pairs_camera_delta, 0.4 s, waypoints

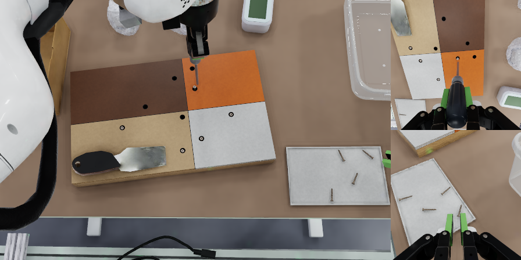R 412 63 824, -67 -15 73, 49 -82 28, 15. L 3 -156 736, 3 34 94, -14 -93 34, 27. Camera 856, -3 -34 -94

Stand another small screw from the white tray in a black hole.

R: position x=+0 y=+1 z=+5 rotation rx=+0.5 ry=+0.3 rz=+1.2 grip=+1 | L: grip=-27
